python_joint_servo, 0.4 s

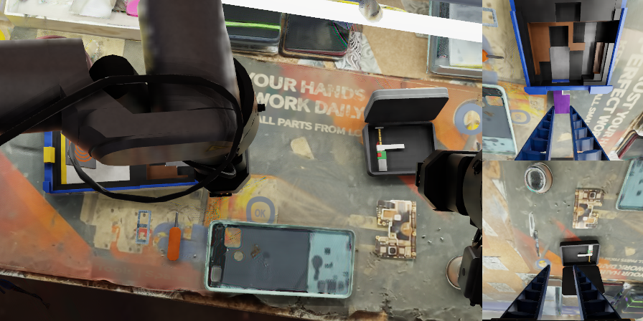R joints -90 -87 66 -126 88 -80 -32, 368 -215 88, 26 3 -97, -11 99 0, 33. L joints -110 46 -90 -98 -73 -69 96, 367 18 22, 1 -8 -100, 98 20 -1, 20. Camera 206 -12 789, 19 3 -98, 14 -99 0
right.servo_j([-1.569, -1.516, 1.151, -2.193, 1.530, -1.402, -0.553])
right.gripper.move(0.033)
left.servo_j([-1.915, 0.807, -1.573, -1.702, -1.267, -1.196, 1.678])
left.gripper.move(0.020)

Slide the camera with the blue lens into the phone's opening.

right.gripper.move(0.034)
left.servo_j([-1.907, 0.836, -1.578, -1.730, -1.272, -1.191, 1.683])
left.gripper.move(0.007)
